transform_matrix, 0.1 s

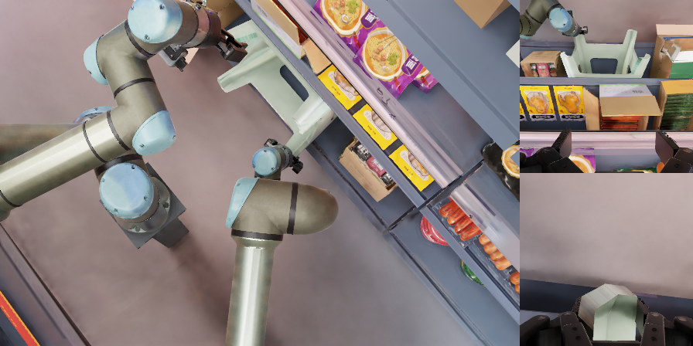R 445 222 -356, 38 7 -92, -15 99 2, 55. L 370 375 425, 48 2 -88, -1 100 2, 88. Camera 66 -86 1655, 13 16 -98, 77 -64 0
right matrix: -0.913 -0.147 0.381 0.445 -0.129 0.989 0.072 0.222 -0.388 0.016 -0.922 -0.356; gripper: 0.055
left matrix: -0.877 -0.008 0.480 0.370 0.001 1.000 0.019 0.375 -0.480 0.017 -0.877 0.425; gripper: 0.088

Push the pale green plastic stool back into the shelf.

right matrix: -0.914 -0.162 0.372 0.454 -0.147 0.987 0.069 0.218 -0.378 0.009 -0.926 -0.359; gripper: 0.016
